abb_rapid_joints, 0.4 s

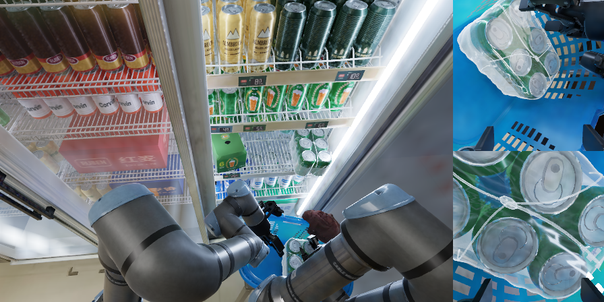R joints 33 -59 156 -198 -79 188, 327 -385 -186, 26 -6 -96, 88 44 21, 87. L joints 43 -64 122 -150 -131 3, 312 -185 -68, -47 -48 -75, -59 -46 66, 87. Camera 73 2 890, 60 0 -80, -1 -100 0
T_ROB_R: MoveAbsJ [32.6,-59.1,155.7,-198.1,-79.3,187.8], vmax, fine, tool0;
T_ROB_R: g_MoveTo 87.2;
T_ROB_L: MoveAbsJ [43.4,-64.1,121.8,-149.7,-131.5,2.5], vmax, fine, tool0;
T_ROB_L: g_MoveTo 87.4;

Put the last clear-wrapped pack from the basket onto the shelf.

T_ROB_R: MoveAbsJ [33.2,-55.2,156.2,-202.8,-78.8,187.7], vmax, fine, tool0;
T_ROB_L: MoveAbsJ [43.9,-64.0,121.8,-149.5,-131.5,3.2], vmax, fine, tool0;
T_ROB_L: g_MoveTo 87.6;
